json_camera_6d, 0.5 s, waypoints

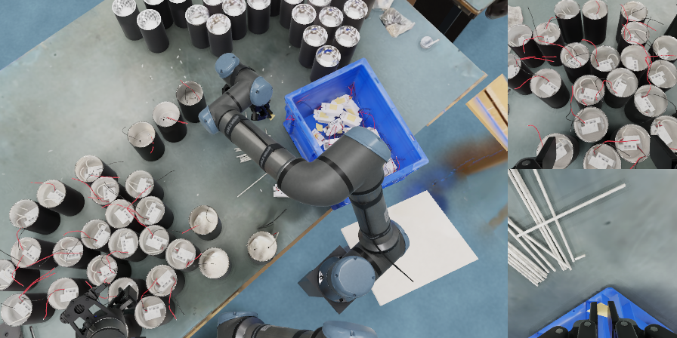R 52 -197 1500, 43 36 83, 27 -93 27, 13. L -350 320 998, -33 -8 94, 74 -64 21, 88. Camera 1482, 0 -28 -96
{"right": {"position": [0.052, -0.197, 1.500], "rotation": [-0.863, -0.104, 0.495, 0.266, -0.926, 0.269], "gripper": 0.013}, "left": {"position": [-0.350, 0.320, 0.998], "rotation": [-0.588, -0.764, -0.267, 0.739, -0.641, 0.206], "gripper": 0.088}}

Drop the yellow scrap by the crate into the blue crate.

{"right": {"position": [0.062, -0.201, 1.303], "rotation": [-0.863, -0.105, 0.494, 0.266, -0.926, 0.269], "gripper": 0.000}, "left": {"position": [-0.350, 0.320, 0.998], "rotation": [-0.588, -0.764, -0.267, 0.739, -0.641, 0.206], "gripper": 0.088}}
